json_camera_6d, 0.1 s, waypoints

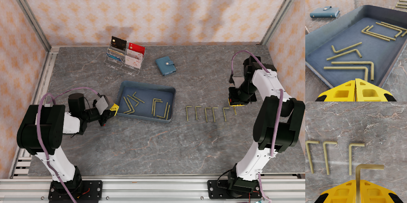R 351 9 994, -9 45 89, 100 0 10, 4. L -162 28 1019, 80 -24 55, 50 78 -38, 0. Camera 952, 0 -50 -87
{"right": {"position": [0.351, 0.009, 0.994], "rotation": [-0.042, -0.891, 0.453, 0.995, 0.002, 0.097], "gripper": 0.004}, "left": {"position": [-0.162, 0.028, 1.019], "rotation": [0.336, -0.578, -0.743, 0.495, 0.780, -0.383], "gripper": 0.000}}

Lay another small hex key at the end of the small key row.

{"right": {"position": [0.371, 0.005, 1.007], "rotation": [-0.007, -0.928, 0.373, 0.996, 0.028, 0.088], "gripper": 0.000}, "left": {"position": [-0.166, 0.044, 1.031], "rotation": [0.358, -0.644, -0.676, 0.515, 0.740, -0.433], "gripper": 0.000}}
